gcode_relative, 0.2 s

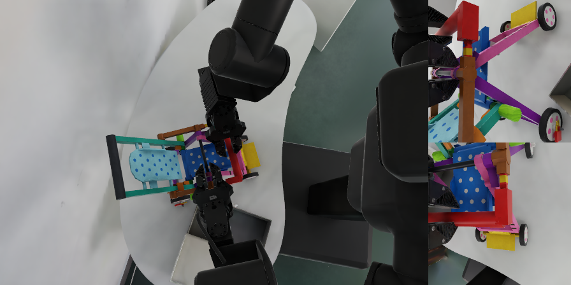R 319 -7 233, -18 22 -96, -89 -45 6, 20. L 368 60 234, 29 -65 -71, 90 44 -4, 17. Camera 329 160 963, 5 -23 -97, -98 -21 0

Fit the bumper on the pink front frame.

T1 G91 G1 X0.2 Y-0.6 Z0.0 A0.0 B0.0 C0.0 S0.0
T2 G91 G1 X1.4 Y0.6 Z0.3 A0.0 B0.0 C0.0 S0.0
